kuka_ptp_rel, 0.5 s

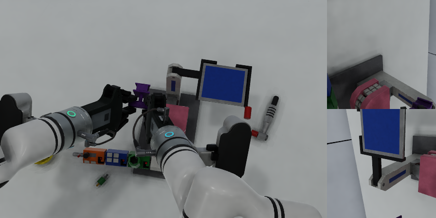R joints 50 121 -132 -104 1 87 169, 387 49 186, 65 27 -71, -76 10 -65, 11. L joints -32 -73 134 112 -41 -38 -146, 393 84 185, 50 -50 -70, 78 -9 62, 11. Camera 91 13 1029, 33 1 -94, 3 -100 0

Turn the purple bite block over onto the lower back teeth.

R: PTP_REL {A1 0.19, A2 -0.12, A3 -0.06, A4 0.07, A5 0.17, A6 0.12, A7 0.12}
R: GRIP(0.0)
L: PTP_REL {A1 0.00, A2 0.00, A3 0.01, A4 -0.01, A5 -0.01, A6 0.07, A7 -0.04}
L: GRIP(29.7)
